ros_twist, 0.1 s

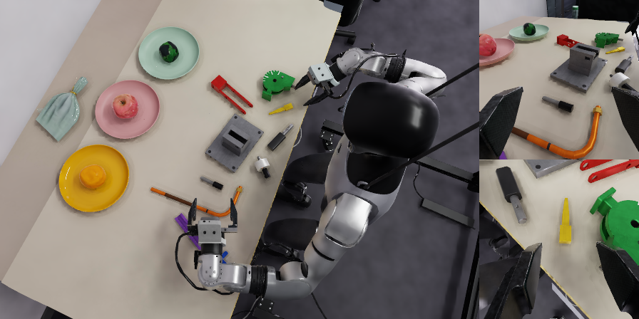R 180 -206 56, 55 56 -62, 74 -67 5, 51. L 272 189 121, 40 -90 -20, -92 -40 -1, 82. Camera 153 304 972, 12 -27 -96, -91 -40 0

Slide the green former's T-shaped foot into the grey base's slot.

right_twist: {linear: {x: 0.013, y: 0.009, z: 0.027}, angular: {x: -0.56, y: 0.33, z: 0.30}}
right_gripper: {position: 0.053}
left_twist: {linear: {x: 0.000, y: 0.000, z: 0.000}, angular: {x: 0.00, y: 0.00, z: 0.00}}
left_gripper: {position: 0.082}
